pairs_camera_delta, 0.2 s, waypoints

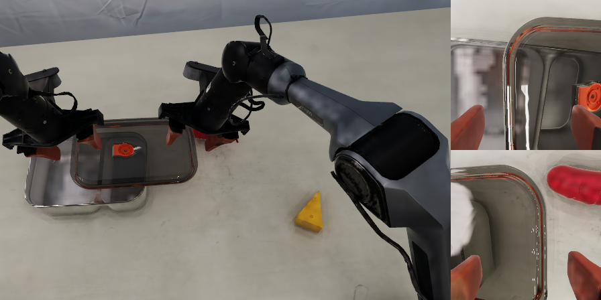R -65 -18 757, -44 50 74, 89 15 43, 70. L -263 -5 718, 19 40 90, 97 -24 -10, 70. Camera 729, 0 -50 -87

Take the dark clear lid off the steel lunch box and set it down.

R: position x=-10 y=+8 z=+10 rotation rx=+0.5 ry=-0.6 rz=+0.1 grip=-1 | L: position x=+6 y=+8 z=+15 rotation rx=+0.0 ry=+0.5 rz=-0.9 grip=-1
